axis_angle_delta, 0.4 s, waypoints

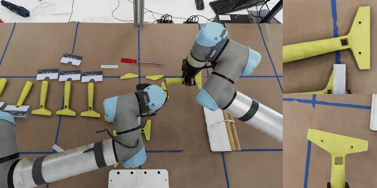R 521 -221 111, 0 0 -100, -100 -8 0, 24. L 375 -1 26, 6 13 -99, -11 -98 -14, 26. Camera 188 6 779, 36 -2 -93, -2 -100 2

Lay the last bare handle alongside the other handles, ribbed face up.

right position: 0.0 0.9 -0.1; rotation: 0.01 -0.06 -1.00 0.1; gripper: 0.0
left position: 3.6 2.7 5.8; rotation: -0.14 -0.06 0.99 15.1; gripper: 3.2
